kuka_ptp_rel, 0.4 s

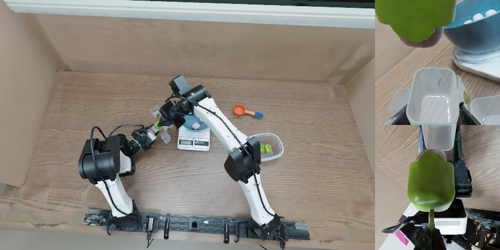R joints 39 136 136 -67 -41 81, 353 165 203, -16 71 -69, -62 -61 -49, 3. L joints 14 116 24 76 50 39, 383 210 90, 78 -60 -17, -60 -66 -45, 33. Camera -18 32 928, 46 3 -89, 5 -100 0

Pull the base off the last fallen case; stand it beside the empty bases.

R: PTP_REL {A1 0.02, A2 0.14, A3 0.05, A4 -0.02, A5 0.01, A6 0.02}
R: GRIP(0.0)
L: PTP_REL {A1 -0.04, A2 -0.14, A3 0.04, A4 -0.16, A5 -0.05, A6 -0.03}
L: GRIP(0.4)
